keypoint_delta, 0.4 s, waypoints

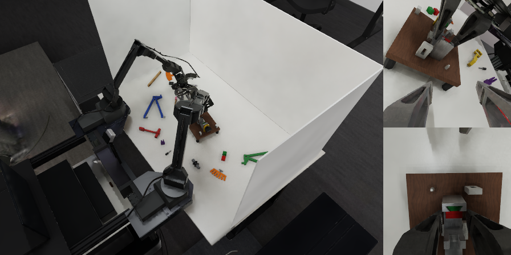R 33 1143 915, -13 97 23, 88 1 47, 29. L -31 1136 1008, 28 32 -91, -72 -56 -42, 55. Camera 1231, 0 81 58, 100 0 0

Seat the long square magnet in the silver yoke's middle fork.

R505461489497500498505500502 L500500500497497498504502502
